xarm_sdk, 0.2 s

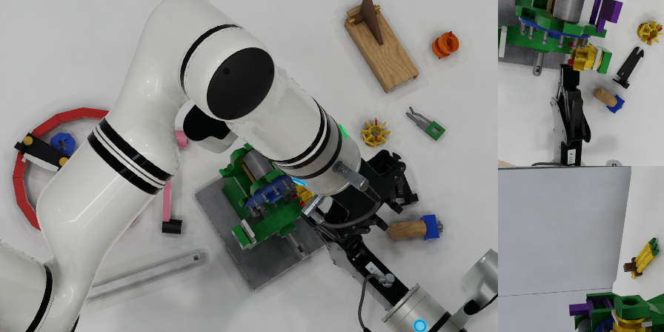R 332 -25 100, 80 60 -6, -6 -2 -100, 4. L 306 -85 208, -18 -47 -87, 66 -71 25, 14. Camera 165 64 935, 27 -3 -96, -11 -99 0
right.set_servo_cartesian([331.7, -25.4, 100.4, -93.7, 1.0, -53.1])
right.set_gripper_position(51)
left.set_servo_cartesian([305.8, -84.7, 207.6, 163.9, 25.7, 35.6])
left.set_gripper_position(204)

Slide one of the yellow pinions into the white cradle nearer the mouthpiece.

right.set_servo_cartesian([331.8, -25.4, 100.6, -93.7, 1.1, -53.1])
right.set_gripper_position(57)
left.set_servo_cartesian([305.8, -84.5, 207.5, 163.8, 25.7, 35.6])
left.set_gripper_position(192)
